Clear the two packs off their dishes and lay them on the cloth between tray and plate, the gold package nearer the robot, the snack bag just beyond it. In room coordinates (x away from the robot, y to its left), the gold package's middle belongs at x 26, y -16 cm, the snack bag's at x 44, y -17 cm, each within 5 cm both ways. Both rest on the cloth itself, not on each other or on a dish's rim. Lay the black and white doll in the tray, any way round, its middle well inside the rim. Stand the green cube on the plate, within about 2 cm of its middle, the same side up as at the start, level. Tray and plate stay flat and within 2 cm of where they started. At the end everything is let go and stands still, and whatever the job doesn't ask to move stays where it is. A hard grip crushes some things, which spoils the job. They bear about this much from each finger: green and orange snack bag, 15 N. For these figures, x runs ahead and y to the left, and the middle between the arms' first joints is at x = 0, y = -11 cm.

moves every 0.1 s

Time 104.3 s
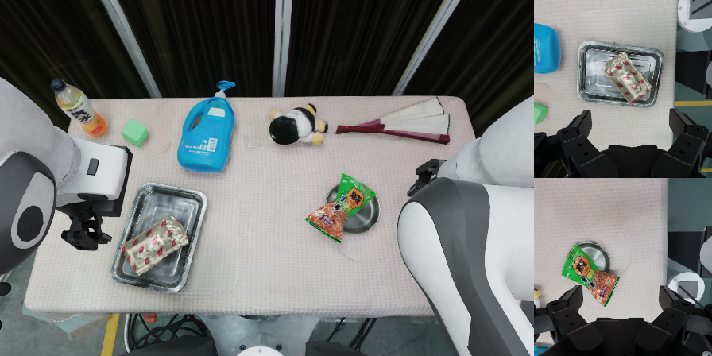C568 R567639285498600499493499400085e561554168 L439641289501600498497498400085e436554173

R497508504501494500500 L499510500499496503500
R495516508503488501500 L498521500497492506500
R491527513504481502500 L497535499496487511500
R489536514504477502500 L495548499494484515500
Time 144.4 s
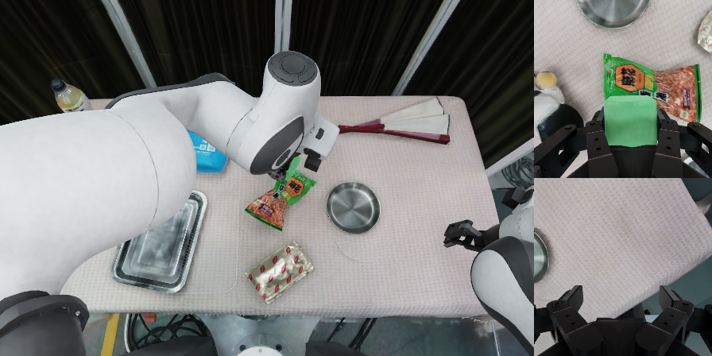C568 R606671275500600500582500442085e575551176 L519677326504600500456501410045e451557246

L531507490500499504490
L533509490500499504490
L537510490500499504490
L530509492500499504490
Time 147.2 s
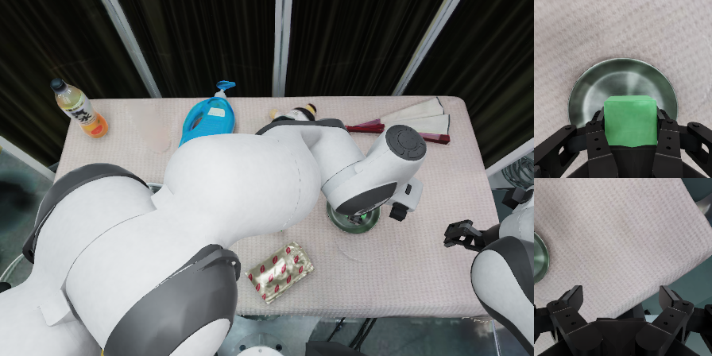C568 R606671275500600500582500442085e575551176 L562703309501600497456498410045e474577260

L501505507503499502490
L501503508503499502490
L501502508504499502490
L500502507504499502490
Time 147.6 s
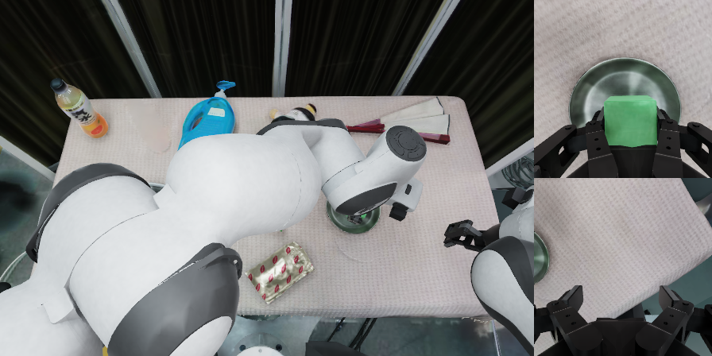C568 R606671275500600500582500442085e575551176 L562703310501600498456499410045e475578261

L500503505503499502490
L500502503
L500502502
L500501501
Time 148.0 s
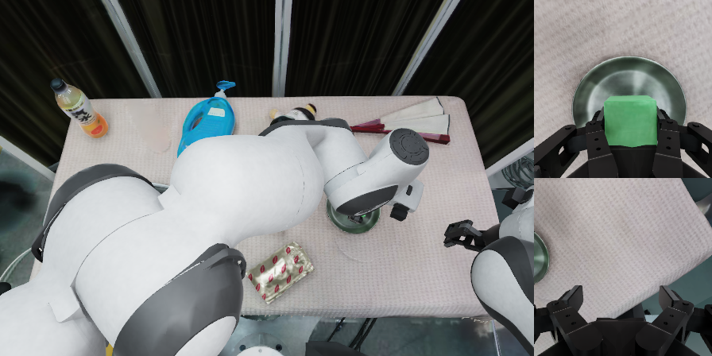C568 R606671275500600500582500442085e575551176 L562704311500600500457500410045e476578261

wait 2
L499499499
L499499499
L499499499
L499499499
L499499499
hold
L499498499500500500540
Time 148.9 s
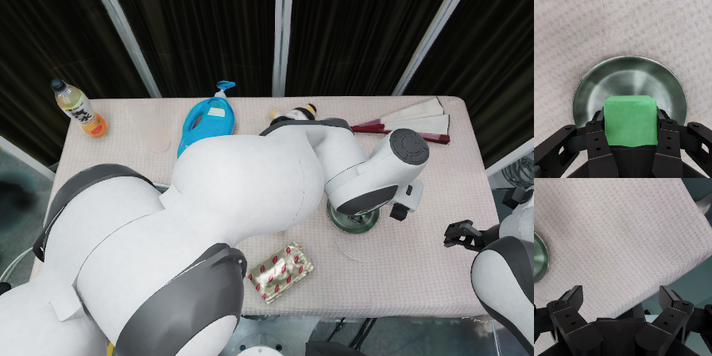C568 R606671275500600500582500442085e575551176 L562704311500600500457500410045e476579261

L499498500500500500540
L499498500500500500540
L499498500500500500532
L499487500500500500521
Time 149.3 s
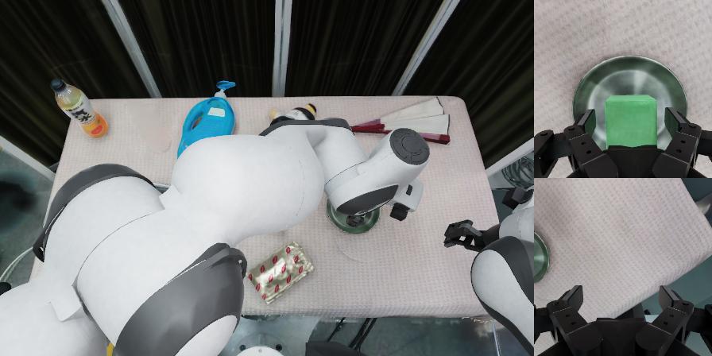C568 R606671275500600500582500442085e575551176 L562704311500600500457500410080e476578261

L499475499500500500509
L491463498
L483454496
L478454493
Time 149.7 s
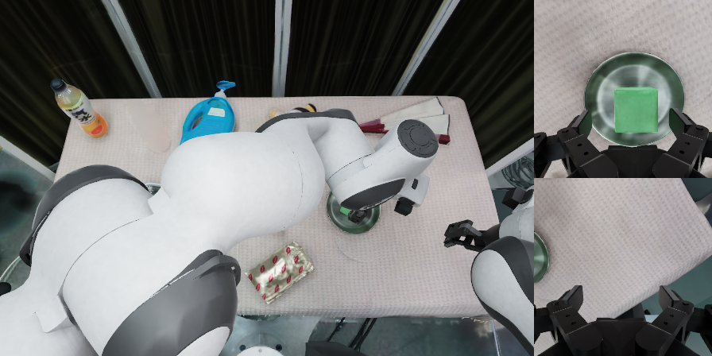C568 R606671275500600500582500442085e575551176 L562696313499600502457501410085e474575259

R495500506500501500500 L464465489
R490501511500502500500 L453478486497501499500
R484502516500503500500 L444488483496501499500
R484502517500504500500 L453493484497501498500
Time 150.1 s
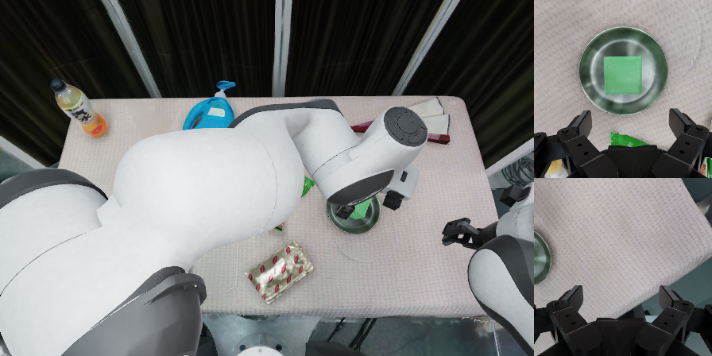C568 R605671276501600500582499442085e575551177 L551689313497600502458500409085e468568255

R477504524500505500500 L454494484497502497500
R472506531500507501500 L454493483498502497500
R467507537500508502500 L451491483498502497500
R472508532500507501500 L458491485499502497500
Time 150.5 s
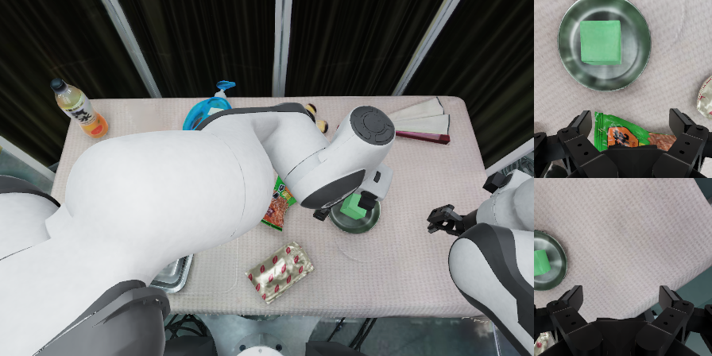C568 R598671283501600500579499439085e576550182 L539689312497600500458499409085e462562251

R472509534500507501500 L456490485499502497500
R470509536500508501500 L454491485499502496500
R466509539500509502500 L450491484499501496500
R471508533500508501500 L458492486500501497500
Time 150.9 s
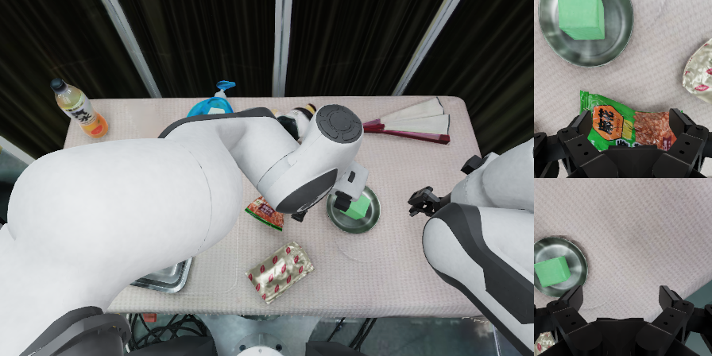C568 R590672291501600500576499435085e575548191 L527687311498600499458499409085e457558246

R471508535500508501500 L455492486
R469508536500508501500 L455492485500501497500
R466508540500509501500 L451492485500502497500
R471508534500508501500 L458493487501502497500
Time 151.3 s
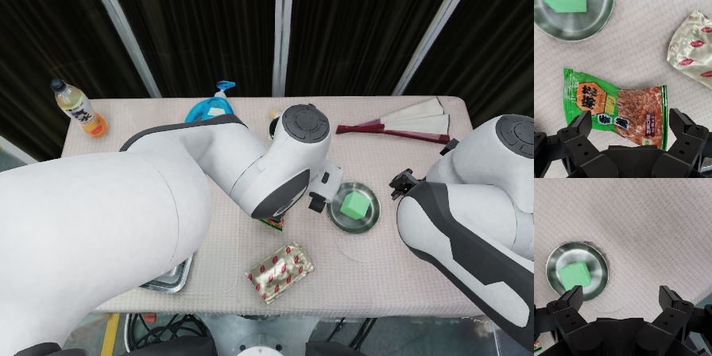C568 R583673299501600500573499432085e573546199 L517686310498600499458498409085e453554240

R470509535500508501500 L455492487
R469509537500508501500 L454492487
R466509540500509501500 L449492486
R471508534500508501500 L456493488
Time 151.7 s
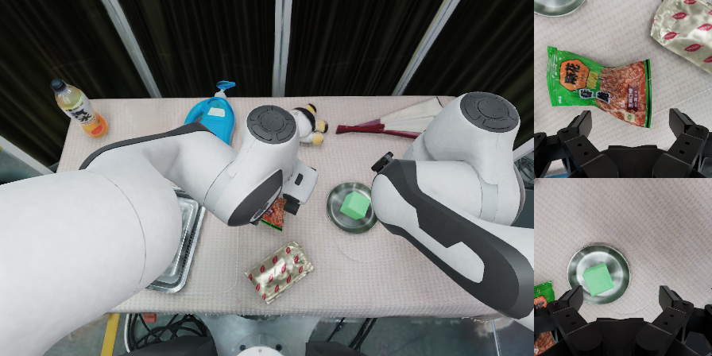C568 R573674309501600500569499428085e569546210 L504684308498600499457498410085e450551233

R470508535500508501500 L454493489
R469509537501509501500 L452493489
R465508540501510502500 L448493489
R470507534501508501500 L456494490
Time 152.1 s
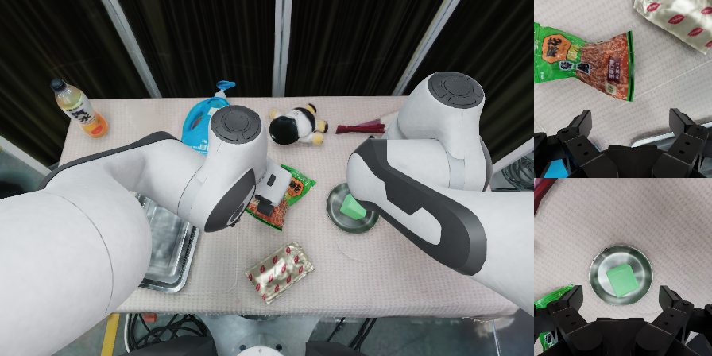C568 R565675317501600500565499424085e565547218 L492683307498600498457498410085e447549227

R469508535501508501500 L454494490
R468508536500509501500 L453493489
R465508539500510502500 L449493488
R470507533500508502500 L456494489
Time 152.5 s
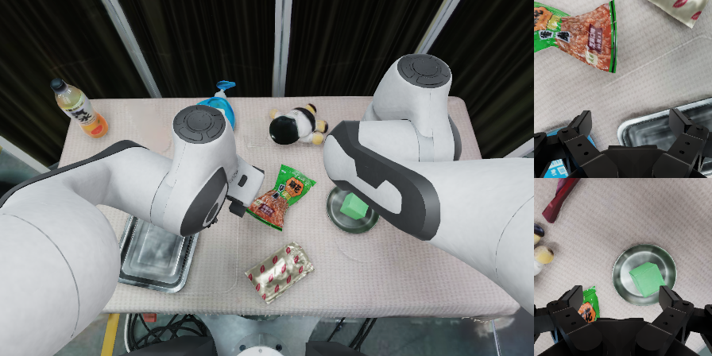C568 R558676325501600500561499421085e561549225 L482681306498600498457498410085e446547222

R469508534500508501500 L455494489
R468508535500509501500 L454494488
R464507538500510502500 L450494488
R469506532499508502500 L458495488
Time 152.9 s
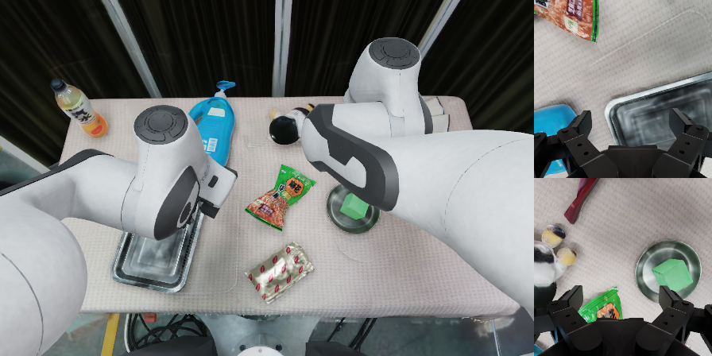C568 R549677335502600501557500418085e555552234 L468680306498600499457498410085e444546216

R468506533499508502500 L456494488
R467506535499509502500 L455494487
R463506539500510502500 L451493486
R469505533500508502500 L459494486
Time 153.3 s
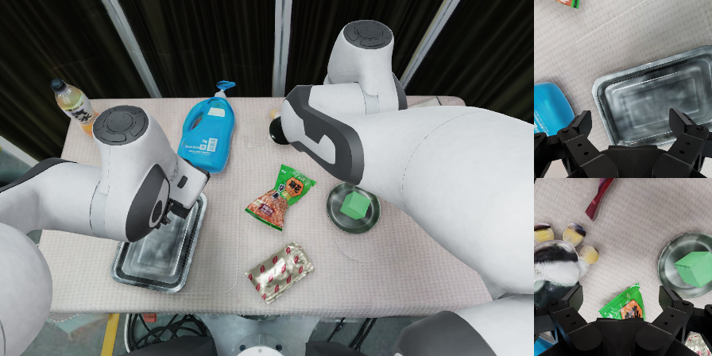C568 R542678342502600500553499415085e551555240 L457679305498600499457499410085e442546213

R467506534500508502500 L458494485
R466506535500509502500 L457494485
R463506539500509502500 L453494485
R468505533500508502500 L460495486
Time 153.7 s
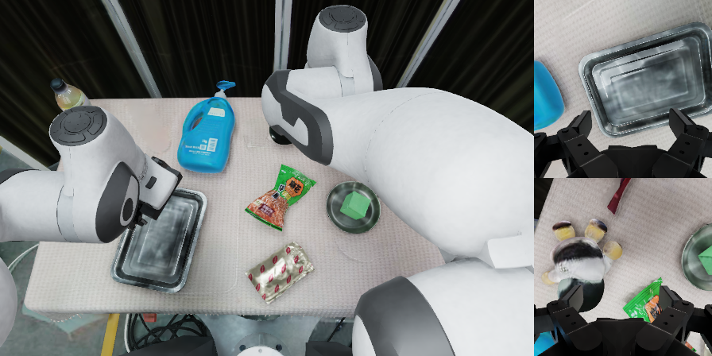C568 R534679351502600500548499412085e547560247 L445678304499600499457499410085e441546210

R469508532500507502500 L458495485
R470510530500507502500 L457494485
R470511531500507502500 L452494484
R474509526500506502500 L459495485
